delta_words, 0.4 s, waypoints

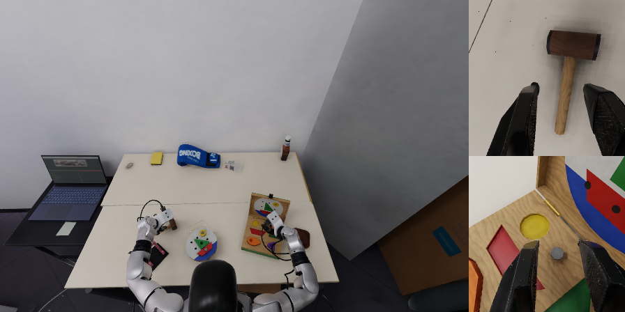R 153 947 436, -52 59 62, 77 2 64, 32. L -351 954 435, 10 90 43, 58 30 -76, 35. Camera 1023, 0 73 69, 100 0 0

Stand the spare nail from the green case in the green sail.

R left 1 down 19 near 2 ccw 1 close 5 L right 0 tipaway 0 open 1
